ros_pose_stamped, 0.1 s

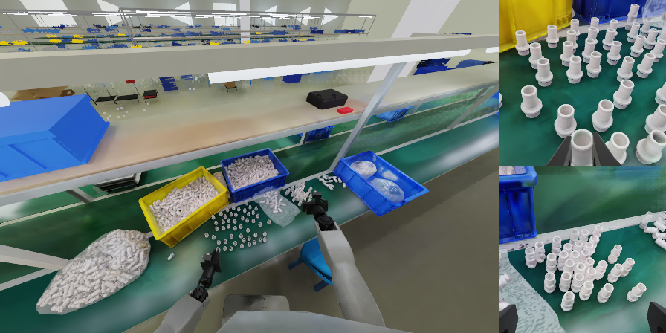R 600 -311 228, 89 -9 -44, -1 -99 17, 89. L 359 246 65, 94 -15 -30, -13 -99 9, 14. Base. Camera 157 61 981, 69 0 -72, 1 -100 1
right_pose: {position: {x: 0.6000, y: -0.3111, z: 0.2282}, orientation: {x: 0.849, y: 0.038, z: 0.522, w: 0.074}}
right_gripper: {position: 0.0890}
left_pose: {position: {x: 0.3591, y: 0.2460, z: 0.0651}, orientation: {x: 0.805, y: -0.026, z: 0.588, w: 0.075}}
left_gripper: {position: 0.0145}
base: {forward: 0.0000, left: 0.0000, turn_left: 0.000}

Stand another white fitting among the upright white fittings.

right_pose: {position: {x: 0.6000, y: -0.3114, z: 0.2282}, orientation: {x: 0.849, y: 0.037, z: 0.521, w: 0.074}}
left_pose: {position: {x: 0.3602, y: 0.2468, z: 0.0588}, orientation: {x: 0.777, y: -0.076, z: 0.621, w: 0.066}}
left_gripper: {position: 0.0000}
